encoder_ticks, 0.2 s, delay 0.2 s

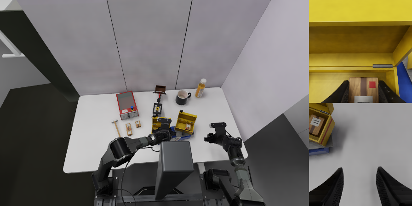R joints -8 52 -30 5 43 -14, 212 -325 177, 52 2 -86, 3 -100 0, 40. L joints -64 117 -78 42 42 -80, 297 -51 95, 53 -9 -84, -17 -99 0, 34. Camera -127 34 1072, 55 -3 -84, -5 -100 0
1962,2638,1704,2109,2541,1893,40,1324,3380,1158,2521,2531,1132,34

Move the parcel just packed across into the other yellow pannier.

1962,2638,1704,2109,2541,1893,40,1291,3357,1037,2448,2664,1224,30
